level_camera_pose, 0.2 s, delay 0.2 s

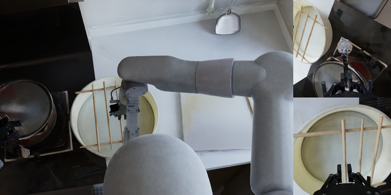R -76 1071 427, -17 98 -2, -97 -17 -15, 12. L -378 987 334, 45 88 15, -67 45 -59, 7. Camera 1196, 0 91 42, 100 0 0
R481768357483598498403483485012 L405747334545588515433545441007

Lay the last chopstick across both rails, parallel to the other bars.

R491767357483599497403483485012 L406747334545588515433545441000
